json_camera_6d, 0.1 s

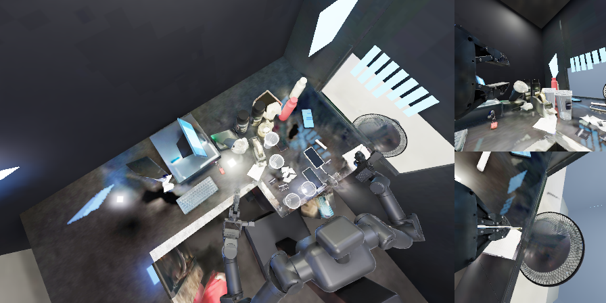R 908 14 1287, 40 -48 78, 86 49 -14, 6. L 60 222 1091, 15 -98 13, -5 12 99, 50. Camera 1325, 0 -28 -96
{"right": {"position": [0.908, 0.014, 1.287], "rotation": [0.313, -0.726, -0.613, 0.860, 0.490, -0.141], "gripper": 0.006}, "left": {"position": [0.060, 0.222, 1.091], "rotation": [0.988, 0.155, 0.029, -0.048, 0.123, 0.991], "gripper": 0.050}}

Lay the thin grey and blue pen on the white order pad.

{"right": {"position": [0.934, 0.030, 1.319], "rotation": [0.348, -0.709, -0.614, 0.824, 0.544, -0.160], "gripper": 0.000}, "left": {"position": [0.061, 0.222, 1.091], "rotation": [0.988, 0.155, 0.029, -0.048, 0.123, 0.991], "gripper": 0.050}}
